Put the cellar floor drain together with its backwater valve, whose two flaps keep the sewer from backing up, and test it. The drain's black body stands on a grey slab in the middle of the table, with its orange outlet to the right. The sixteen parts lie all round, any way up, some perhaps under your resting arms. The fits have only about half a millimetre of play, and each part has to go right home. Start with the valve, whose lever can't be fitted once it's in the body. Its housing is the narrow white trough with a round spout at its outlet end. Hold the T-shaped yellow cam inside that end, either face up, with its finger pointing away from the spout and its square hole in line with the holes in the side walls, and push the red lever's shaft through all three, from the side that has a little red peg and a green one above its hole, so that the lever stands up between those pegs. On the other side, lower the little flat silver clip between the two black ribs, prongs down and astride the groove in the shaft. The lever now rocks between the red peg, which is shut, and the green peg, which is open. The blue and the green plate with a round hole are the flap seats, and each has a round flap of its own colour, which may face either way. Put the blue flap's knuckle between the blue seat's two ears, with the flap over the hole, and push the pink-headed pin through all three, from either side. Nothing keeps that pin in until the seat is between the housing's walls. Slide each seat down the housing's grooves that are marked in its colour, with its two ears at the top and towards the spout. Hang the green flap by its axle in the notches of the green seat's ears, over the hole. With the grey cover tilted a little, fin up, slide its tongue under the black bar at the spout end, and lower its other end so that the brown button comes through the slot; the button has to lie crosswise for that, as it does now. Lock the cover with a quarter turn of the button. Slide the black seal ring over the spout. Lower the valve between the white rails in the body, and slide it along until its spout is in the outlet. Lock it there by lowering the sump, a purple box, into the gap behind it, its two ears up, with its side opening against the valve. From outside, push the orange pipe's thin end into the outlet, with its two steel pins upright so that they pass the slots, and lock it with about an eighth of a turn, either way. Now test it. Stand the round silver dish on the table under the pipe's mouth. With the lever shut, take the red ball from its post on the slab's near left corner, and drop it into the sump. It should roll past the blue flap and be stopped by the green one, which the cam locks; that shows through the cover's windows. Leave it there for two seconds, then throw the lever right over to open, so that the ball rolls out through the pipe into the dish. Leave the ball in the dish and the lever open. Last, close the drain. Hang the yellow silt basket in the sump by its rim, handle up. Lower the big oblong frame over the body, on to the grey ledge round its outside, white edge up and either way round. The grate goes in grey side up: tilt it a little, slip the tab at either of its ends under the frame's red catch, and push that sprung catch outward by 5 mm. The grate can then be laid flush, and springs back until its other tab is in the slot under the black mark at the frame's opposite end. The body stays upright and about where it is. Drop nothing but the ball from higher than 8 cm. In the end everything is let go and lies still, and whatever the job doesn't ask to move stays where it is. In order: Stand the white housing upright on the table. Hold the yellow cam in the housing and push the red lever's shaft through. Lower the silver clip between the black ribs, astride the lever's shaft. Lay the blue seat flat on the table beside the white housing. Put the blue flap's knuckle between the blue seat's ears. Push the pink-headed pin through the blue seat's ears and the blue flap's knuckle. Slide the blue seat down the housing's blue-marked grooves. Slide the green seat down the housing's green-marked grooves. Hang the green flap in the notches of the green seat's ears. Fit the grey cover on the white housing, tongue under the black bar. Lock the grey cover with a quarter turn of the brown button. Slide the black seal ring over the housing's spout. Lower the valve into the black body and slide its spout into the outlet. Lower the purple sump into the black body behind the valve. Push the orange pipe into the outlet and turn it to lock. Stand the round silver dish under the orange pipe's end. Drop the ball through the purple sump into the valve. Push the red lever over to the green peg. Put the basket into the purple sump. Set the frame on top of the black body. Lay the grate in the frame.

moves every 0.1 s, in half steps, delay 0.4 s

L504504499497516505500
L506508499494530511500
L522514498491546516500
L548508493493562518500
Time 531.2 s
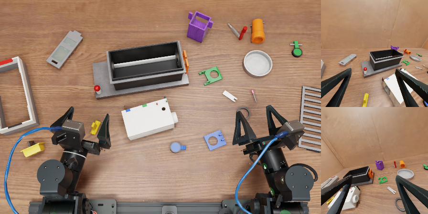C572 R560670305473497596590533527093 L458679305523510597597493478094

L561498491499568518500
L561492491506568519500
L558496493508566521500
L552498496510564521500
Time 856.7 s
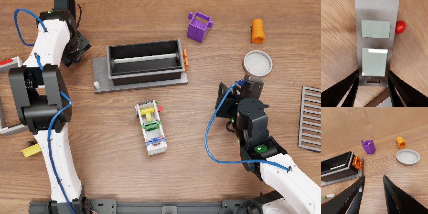C572 R550691330486545588595531499040 L430720366485598513567500575054

R459470508490486532500 L553374492526510463490
R457472510488486533500 L563394480523510461490
R455478508483486532500 L569408467519510460490
R457478508483486532500 L571414465517510460490
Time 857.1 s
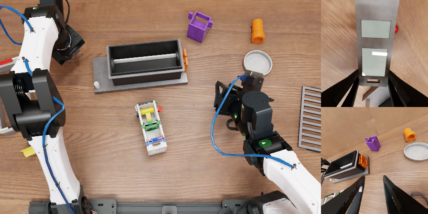C572 R547691330476549584591542501040 L430712364495599515566492574054

R455474508485486531500 L575412466521508460490
R452474507485486531500 L579412463523508459490
R450474507485486531500 L581414463523506459490
R448474505483486532500 L586420460521506460490
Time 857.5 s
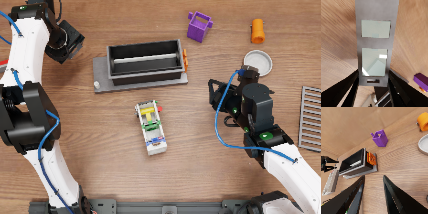C572 R540688331462552577583556503040 L438698360514596524565473571054

R446476504483486532500 L592426457521506458490
R444476504481486532500 L595428452519506458490
R442476503481486532500 L603430451518508456490
R439472501483484532500 L607432450518510456490
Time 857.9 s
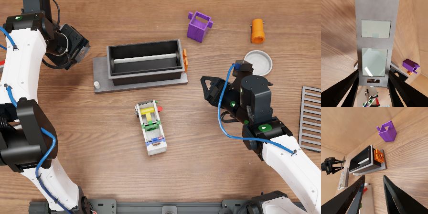C572 R535687331452551571575566503040 L446692354529591529562460567054

R437472499483482532500 L606436448518510456490
R451474501490486522500 L580446461512508467490
R451474501488486525500 L580448457510508466490
R447472502487486527500 L583450456514508463490
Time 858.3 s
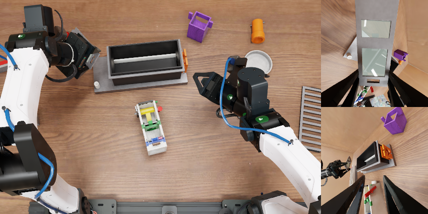C572 R528685332440550563563577499040 L458686346545581536554443562054

R443472502485484529500 L590452445515510461490
R441472501483482532500 L595450440514512455490
R439472499482482534500 L594452438514512453490
R447474498483482530500 L584458440508512456490
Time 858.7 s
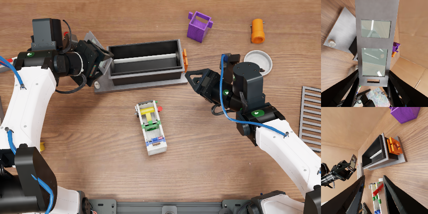C572 R522684333431547556554584496040 L468682341557572540546431556054

R450476495481482530500 L578462439504512457490
R453476497481482530500 L571464444505512458490
R454478494483482528500 L567468445503512461490
R464482492486486521500 L551472456499512470490
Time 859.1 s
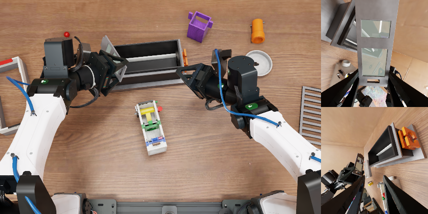C572 R515682334422540548542591492040 L480680334569556546535418546054

R470482493485486519500 L543474459499512470490
R471480495488486521500 L540474464505512471490
R473482497489486520500 L540476462503512471490
R475486496487488517500 L537480461500514476490
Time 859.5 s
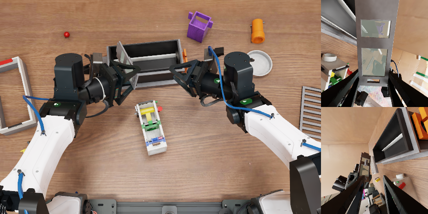C572 R510680334414533540530594486040 L488678329579540547521411540054

R479488496488488514500 L534478465500512478490
R481486497492490512500 L527480471499512484490
R484486499491488516500 L527484473502514477490
R482486499488486523500 L527484473509514470490
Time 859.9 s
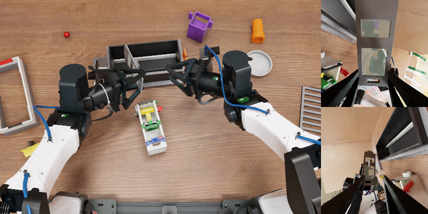C572 R507679334411527535523596483040 L492677327583529548512408536054

R484490499482484526500 L529496468502516467490
R489496494481486518500 L525510469488516478490
R495500493483490509500 L520508474483514487490
R497496496492494503500 L517494481491512494490
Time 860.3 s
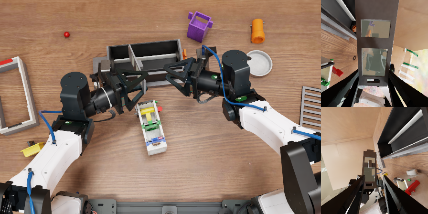C572 R505678334407521530516597480040 L495674325586516548502404528054

R498496502 L517490483497512496490
R501494504 L515490483499512496490
R501494504 L515490483500512498490
R501496506 L512490488500508498490
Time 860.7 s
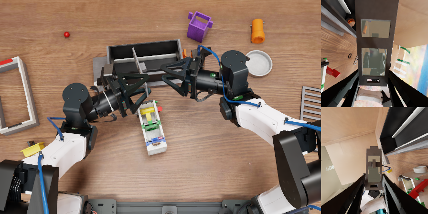C572 R503677333404515524509596473040 L496676324588508547493405529054

R501498504 L509490492
L504490497
L502490500
L500490500
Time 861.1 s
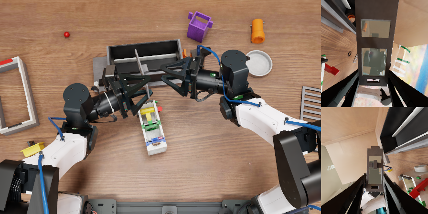C572 R503677332404515523508596473040 L497676322590507543493405531054

L500490502
L500494502
L500496502
L500496502
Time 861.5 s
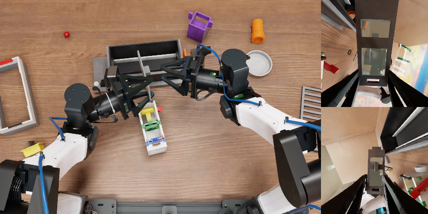C572 R503677333404515522508596473040 L498676321591507542493405532054

L498498502
L499498504
hold
L499498504
L499498504
L499498504
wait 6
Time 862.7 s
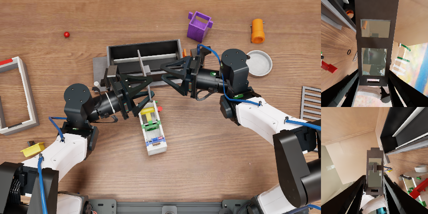C572 R503677333404515523508596473040 L498675321591507542493405531054

R482502503
R468504504498502500500
R470506503
R464504501
R464500501
R465498500
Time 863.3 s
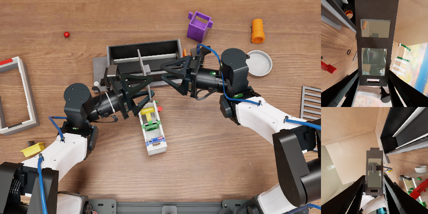C572 R502677333404515523508596473040 L498675321591506542493405531054

R469500500
R474500501
R474500501
R474498501
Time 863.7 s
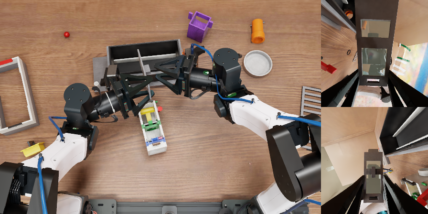C572 R498678334404515523509595471040 L498675321591506542493405531054

R473498499
R473498499
R477498498
R483498497
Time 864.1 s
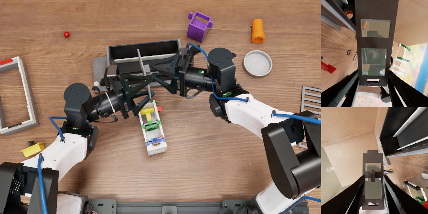C572 R496679335404516523509595471040 L498675321591506542493405531054

R487496494
R487496494
R487496494
R486496492
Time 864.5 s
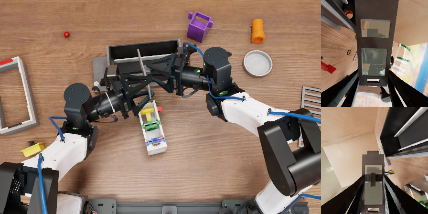C572 R493679336404516523509595471040 L498675321591506542493405531054

R491498494
R495500497
hold
R500502498500502500460
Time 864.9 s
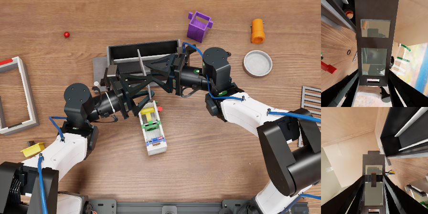C572 R493679335404515523508595472040 L498675321591507542493405531054

R500502498500502500460
R500504498500500500486
R499502496500500500491
R499502496500500500491
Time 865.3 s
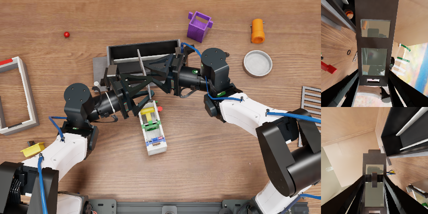C572 R492678335404515524508596472027 L498675322590507542493405531054

R499502496500500498491
R499502496
hold
hold
R499502496
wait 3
L500500498502502500514
L500500498502502500506
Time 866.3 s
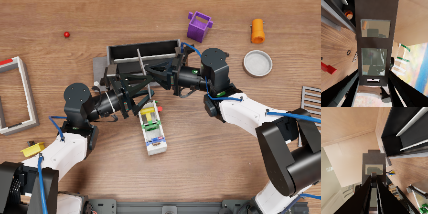C572 R492678335404515524508596472010 L498675322590506542492405531054

hold
R507494503
R509494504
R509494504
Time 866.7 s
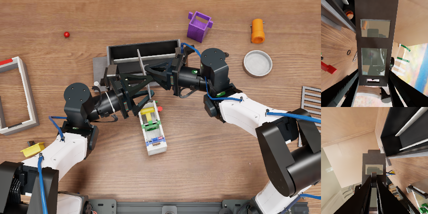C572 R491679335404516524509595471010 L498675322590507542492405531059

R507494503
R507494503
R507496503
R505496503
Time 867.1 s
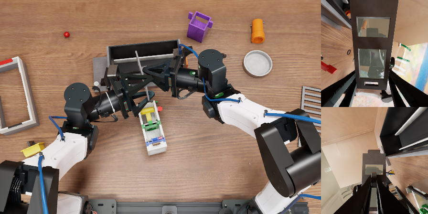C572 R491679335404516524509596472010 L498675321591506541493405531060

R504496501
hold
hold
hold
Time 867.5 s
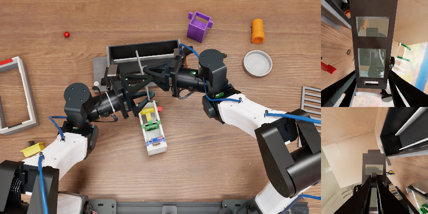C572 R491679335404516524509596472010 L498675321591506541493405530060

hold
hold
L484500501500494500500
L468496504502490500500
